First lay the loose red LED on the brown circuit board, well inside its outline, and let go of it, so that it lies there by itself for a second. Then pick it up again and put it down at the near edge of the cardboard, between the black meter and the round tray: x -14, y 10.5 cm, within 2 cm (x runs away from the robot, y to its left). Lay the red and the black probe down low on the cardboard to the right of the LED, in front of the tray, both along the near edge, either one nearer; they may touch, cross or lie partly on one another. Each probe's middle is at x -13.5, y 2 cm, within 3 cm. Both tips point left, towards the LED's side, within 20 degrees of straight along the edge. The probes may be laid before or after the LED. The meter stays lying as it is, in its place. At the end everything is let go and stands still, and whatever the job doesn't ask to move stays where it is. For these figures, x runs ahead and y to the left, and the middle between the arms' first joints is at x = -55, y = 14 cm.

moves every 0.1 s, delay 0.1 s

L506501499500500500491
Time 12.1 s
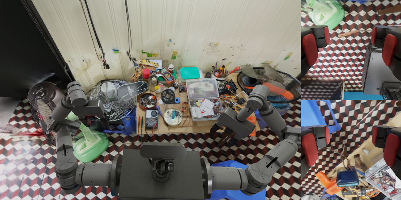C559 R616791353498600500427498568106e670714326 L406791380500600500600500495106e367728350

R500501498 L510502500501500500491
R500501498 L512502499500500500507e494488500
L512502499e491483499
L512501500
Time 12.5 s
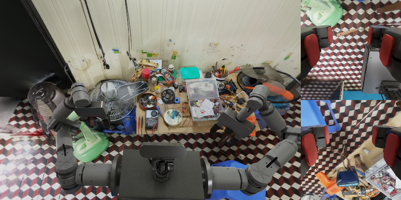C559 R617791353498600500427498568106e670714326 L411792378500600499600500495096e368726351

L512502501
L512502500
L512502500501501500500e499490502
L512502500501501500491e498489502
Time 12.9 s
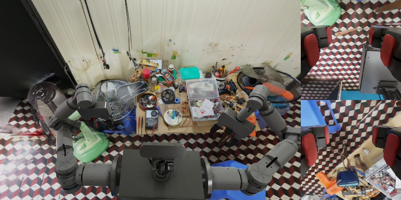C559 R617791353498600500427498568106e670714326 L416793377500600499600500495098e370725353

L513502499501500500490
L513502499501500500509
L513502500
L512502500
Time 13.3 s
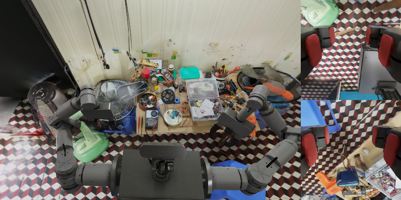C559 R617791353498600500427498568106e670714326 L421794376500600500600500495084e371723354

L512502500
L513502500500501500500
L512502500
L512502500501500500489
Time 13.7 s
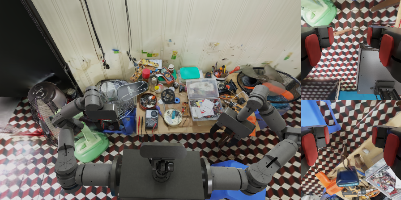C559 R617791353498600500427498568106e670714326 L428795375500600499600500493088e376723356

L513502499501500500490
L513502499500500500512
L513502500
L512502500
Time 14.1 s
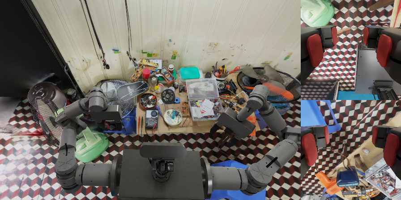C559 R617791353498600500427498568106e670714326 L433797374500600499600500493076e380724358

L513502500
L513502500501501500500
L512502500
L512502500500500500492e515507504
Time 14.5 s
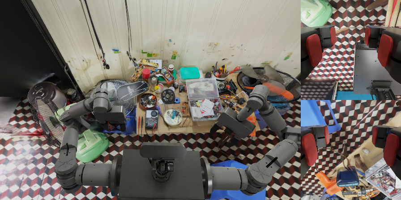C559 R617791353498600500427498568106e670714326 L439798373499600499600501493080e385725360

L513502500500500500489e516508503
L513503499501500500510
L513503500
L513502500
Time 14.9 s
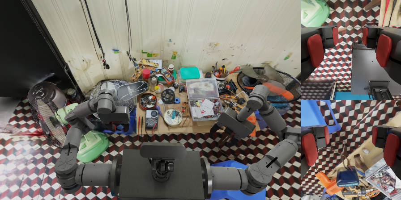C559 R617791353498600500427498568106e670714326 L445798372500600500600500492065e391726361

L513502500500501500506
L512502500
L512502500e515507501
L513503500e516509501
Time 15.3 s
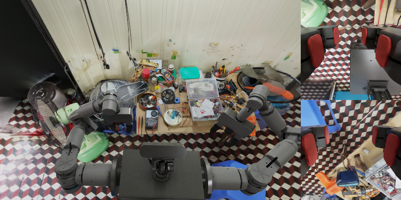C559 R617791353498600500427498568106e670714326 L451799371499600500600501491067e396727362

L513504500500500500489
L512504500501500500494
L512504500501500500518
L513504500
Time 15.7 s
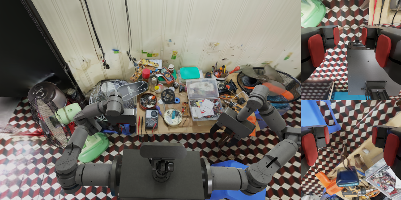C559 R617791353498600500427498568106e670714326 L456801370499600500600501491059e402729362

L513504501e515507499
L513504500e515509499
L512504500
L510505501
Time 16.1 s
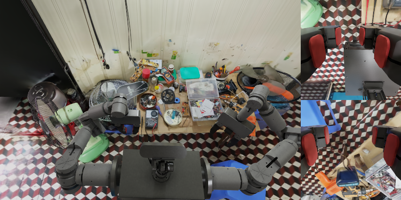C559 R617791353498600500427498568106e670714326 L462803370499600500600501491057e408731362

L511506501
L512506501
L512507502e512508498
L511507502500501500495e512509497
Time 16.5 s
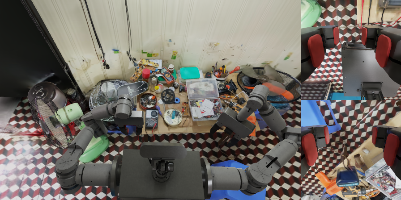C559 R617791353498600500427498568106e670714326 L466805369499600500600501491064e411732361

L510506501
L509505502500500500511
L505503502
L504503502
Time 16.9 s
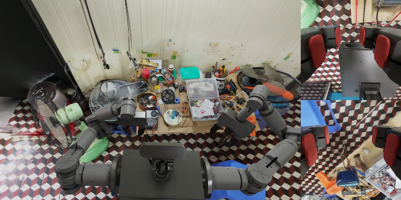C559 R617791353498600500427498568106e670714326 L471807369499600499600501491054e417734360

L505504502
L506504502501500499494
L506504502
L505504502501500500513e506505498
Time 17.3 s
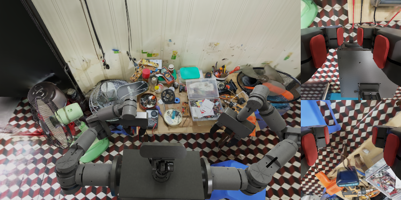C559 R617791353498600500427498568106e670714326 L473809369499600499600501491043e418735360

L504503502e507505498
L504503502
L503503502500500500506
L503502502
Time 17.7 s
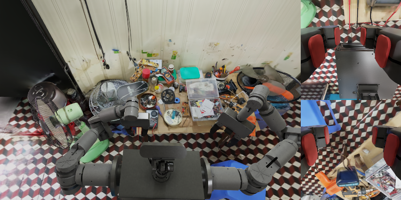C559 R617791353498600500427498568106e670714326 L476810369500600500600500491059e420737359

L503502502500500500505
L502502502
L502502502
L502502502501500500505
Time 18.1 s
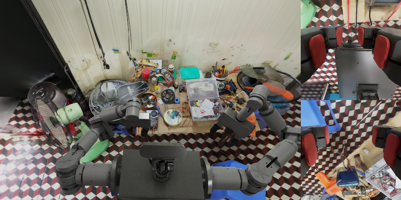C559 R617791353498600500427498568106e670714326 L477811369499600499600501491053e421737359

L501501502
L501501502
L501501503500499500507
L501501503
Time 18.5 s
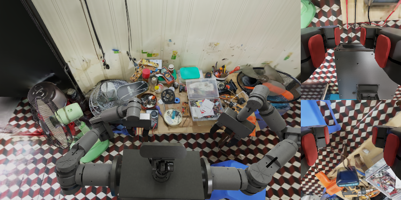C559 R617791353498600500427498568106e670714326 L478811368499600500599501490058e422737359

L501501502
L501502502501500499507
L501502502
L502501502
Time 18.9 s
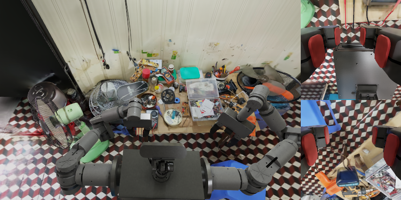C559 R617791353498600500427498568106e670714326 L479812368499600499600501491051e423737359

L501501503500500500505
L501501503e504504498
L500501502e503504498
L499501502501500500508
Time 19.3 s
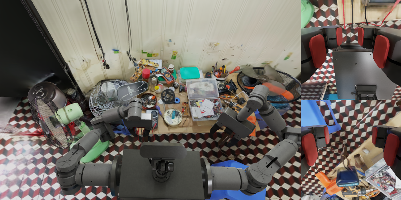C559 R617791353498600500427498568106e670714326 L480813368500600499600500491052e423738358

L499500502
L499500502
L499500502500500500508
L499500502
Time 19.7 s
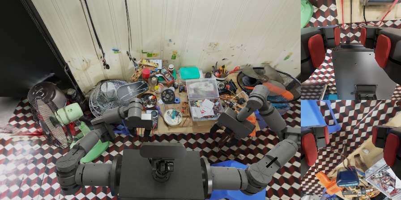C559 R617791353498600500427498568106e670714326 L481813368500600500600500490059e424738358

hold
hold
hold
hold
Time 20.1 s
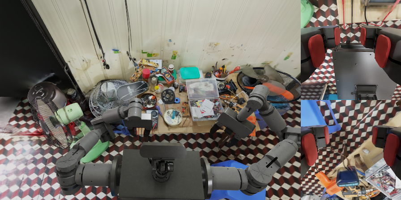C559 R617791353498600500427498568106e670714326 L480813369500600499600500491053e424738358

L500500500500500500505
hold
hold
L500500500500500500505
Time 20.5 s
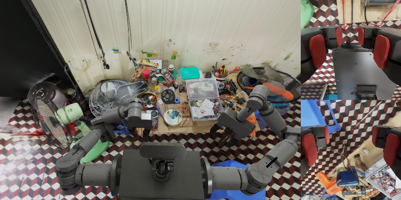C559 R617791353498600500427498568106e670714326 L480813369500600499600500491052e424738358

hold
hold
L500500500500500500505
hold
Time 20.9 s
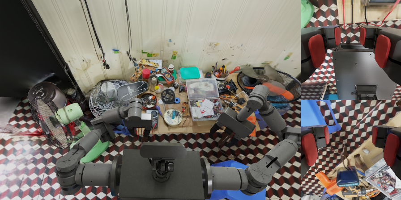C559 R617791353498600500427498568106e670714326 L480813369500600499600500491057e424738358

hold
L500500500500500500506
hold
hold
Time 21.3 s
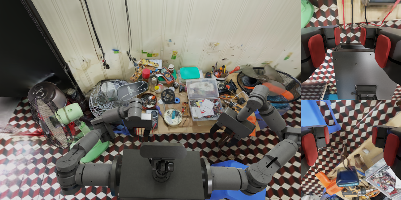C559 R617791353498600500427498568106e670714326 L480813369500600499600500491052e424738358

L500500500500500500506
hold
hold
L500500500500500500505
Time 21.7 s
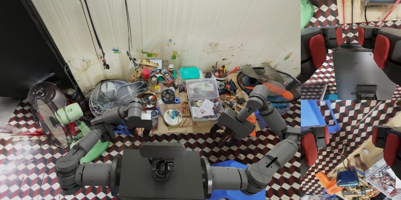C559 R617791353498600500427498568106e670714326 L480813369500600499600500491052e423738358

hold
hold
L500500500500500500506
hold
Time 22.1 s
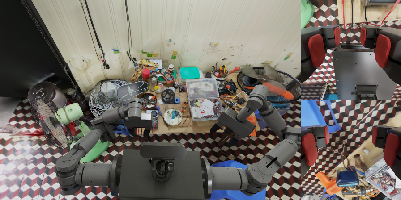C559 R617791353498600500427498568106e670714326 L480813369500600499600500491058e423738358

hold
L500500500500500500505
hold
hold
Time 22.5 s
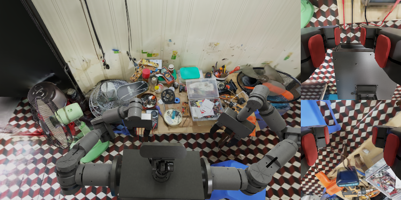C559 R617791353498600500427498568106e670714326 L480813369500600499600500491052e423738358

L500500500500500500507
hold
hold
L500500500500500500506
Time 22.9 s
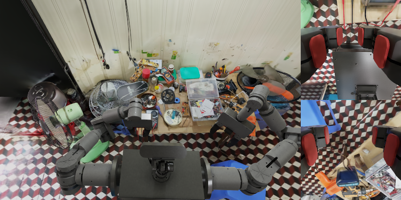C559 R617791353498600500427498568106e670714326 L480813369500600499600500491052e423738358

hold
hold
L500500500500500500510
L500506499
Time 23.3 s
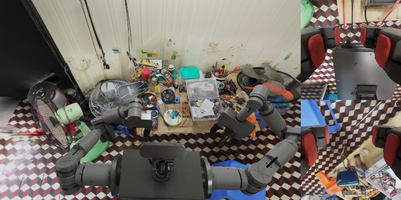C559 R617791353498600500427498568106e670714326 L480813369500600499600500491056e423739358

L499512498
L499514498500500500506
L499514498
L499512498
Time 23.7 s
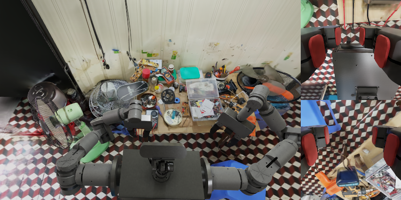C559 R617791353498600500427498568106e670714326 L479817368499600500600501491050e422741357

L499512498500500500508e503515493
L500513498e504517491
L499513497
L500511498500499500507
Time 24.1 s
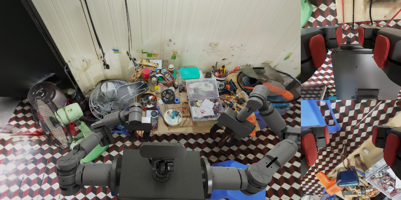C559 R617791353498600500427498568106e670714326 L479823367500600500600500491053e422746355

L500510498
L500508499
L500508500500500500510e504511493
L500507500e505512492
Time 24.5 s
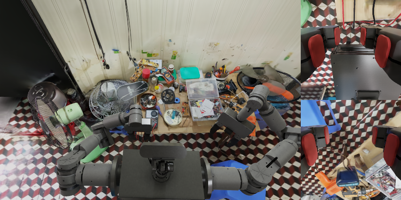C559 R617791353498600500427498568106e670714326 L479826367500600500600500491057e422749353

L500507500
L499506500500500500509
L499506500
L500506500
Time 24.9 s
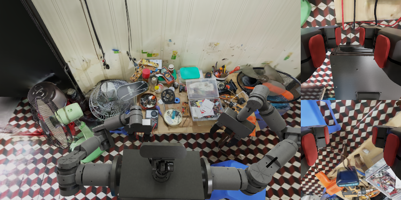C559 R617791353498600500427498568106e670714326 L479829367500600500600500491050e422753351

L501504500500500500509e505507495
L500503500e506507494
L500504500
L500504500500500500509
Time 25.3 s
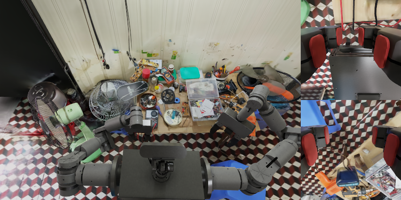C559 R617791353498600500427498568106e670714326 L479831367500600500600500491048e423755350

L500503500
L500503501
L500502501500500500507
L500502500e504505496
